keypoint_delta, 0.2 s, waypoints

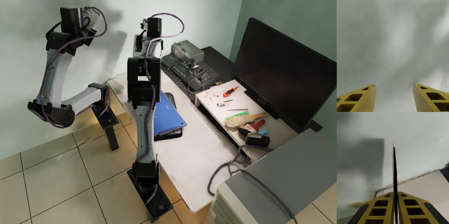R -132 543 932, -44 44 78, 89 34 31, 3. L -356 436 890, -18 24 95, 77 64 -2, 44. Camera 787, -1 73 68, 100 1 0

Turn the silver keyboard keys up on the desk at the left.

R501479491504491506496487504 L504508502513507495519514504
